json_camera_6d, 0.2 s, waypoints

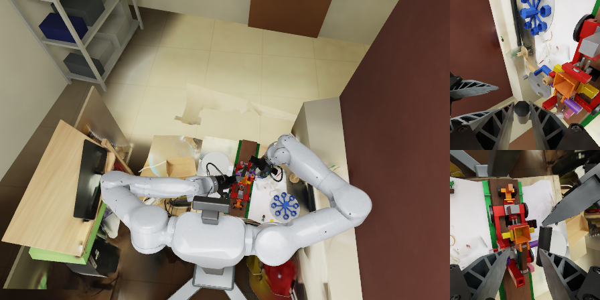R 133 106 1215, -44 44 78, -85 -48 -21, 34. L 74 127 1228, 82 -12 56, -52 27 81, 18. Camera 1355, 2 -48 -88
{"right": {"position": [0.133, 0.106, 1.215], "rotation": [-0.276, 0.761, -0.588, -0.853, -0.475, -0.214], "gripper": 0.034}, "left": {"position": [0.074, 0.127, 1.228], "rotation": [0.249, 0.956, -0.155, -0.519, 0.267, 0.812], "gripper": 0.018}}

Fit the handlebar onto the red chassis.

{"right": {"position": [0.132, 0.106, 1.215], "rotation": [-0.274, 0.761, -0.588, -0.854, -0.473, -0.215], "gripper": 0.034}, "left": {"position": [0.079, 0.133, 1.224], "rotation": [0.272, 0.946, -0.177, -0.504, 0.297, 0.811], "gripper": 0.000}}
